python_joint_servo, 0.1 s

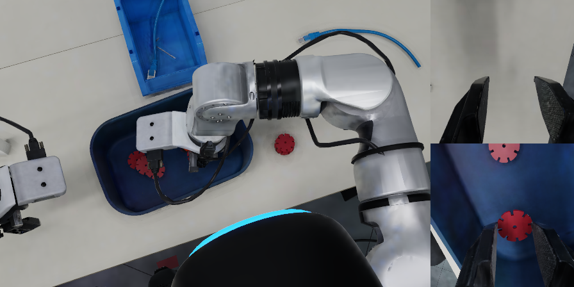R joints -98 -31 80 4 93 76 1, 255 -6 61, 2 15 -99, 96 -28 -2, 30. L joints -99 93 -101 -12 -27 21 -67, 242 241 100, -1 -13 -99, -100 -2 1, 41. Camera 75 26 693, 28 -10 -96, -32 -95 0
right.servo_j([-1.711, -0.533, 1.389, 0.071, 1.618, 1.326, 0.009])
right.gripper.move(0.030)
left.servo_j([-1.723, 1.622, -1.761, -0.216, -0.468, 0.361, -1.177])
left.gripper.move(0.041)

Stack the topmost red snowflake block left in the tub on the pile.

right.servo_j([-1.777, -0.746, 1.400, -0.163, 1.473, 1.347, 0.236])
right.gripper.move(0.025)
left.gripper.move(0.040)
